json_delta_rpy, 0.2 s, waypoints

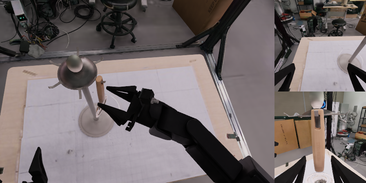R 555 26 304, 47 88 5, 88 -47 -3, 47. L 444 248 247, 93 4 -36, 4 -100 -2, 99. Camera 381 19 711, 41 -16 -90, -13 -98 12

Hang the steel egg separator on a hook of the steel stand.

{"right": {"position": {"x": -1.5, "y": -2.0, "z": -0.1}, "grip": 0.48}}
